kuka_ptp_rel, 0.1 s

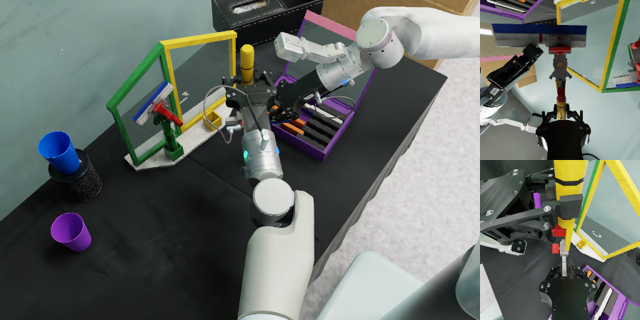R joints 44 42 -54 -104 58 47 -3, 503 -32 156, 53 56 -64, 73 -68 0, 19. L joints -58 45 85 -101 120 20 -16, 531 7 287, 73 -68 9, 68 73 0, 22. Camera 213 419 840, 33 -40 -86, -78 -63 0

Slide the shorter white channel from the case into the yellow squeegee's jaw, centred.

R: PTP_REL {A1 -0.90, A2 1.46, A3 0.33, A4 -1.24, A5 0.20, A6 -0.57, A7 0.08}
R: GRIP(19.3)
L: GRIP(0.0)
